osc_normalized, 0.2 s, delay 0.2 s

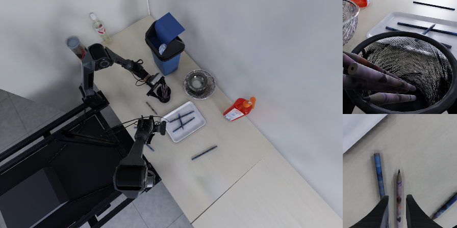R 168 -95 54, 0 1 -100, -68 -73 -1, 20. L 373 64 67, 23 -88 -41, -97 -26 0, 86. Camera 191 -265 911, 16 21 -97, 79 -61 0

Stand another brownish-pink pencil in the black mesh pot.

[0.002, 0.005, -0.052, 0.000, 0.000, 0.000, 0.62, 0.000, 0.000, 0.000, 0.000, 0.000, 0.000, -0.39]
